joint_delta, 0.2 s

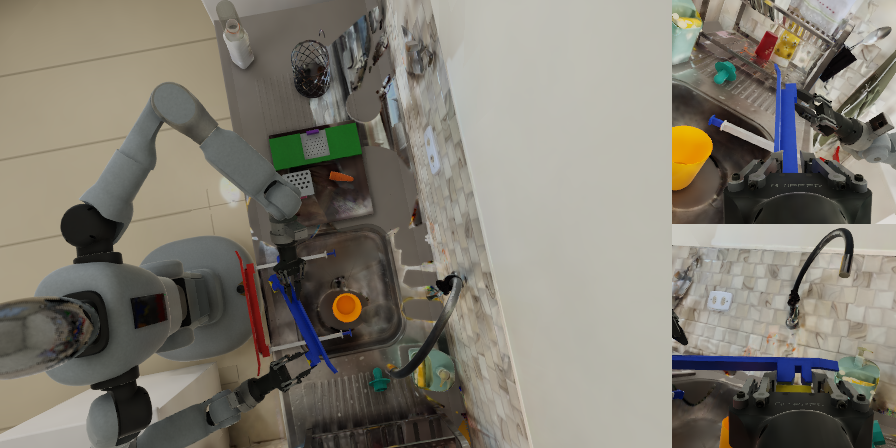R joints 75 -57 -146 122 16 19 -3, 429 -230 127, 93 32 16, 29 -94 20, 42. L joints 150 40 -92 -100 -99 18 38, 417 -53 140, -8 -91 -42, -86 -15 49, 21. Camera 537 16 1456, 3 9 -100, 98 -19 1

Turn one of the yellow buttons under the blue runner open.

R500500500500500500500458 L506505498514494496508499
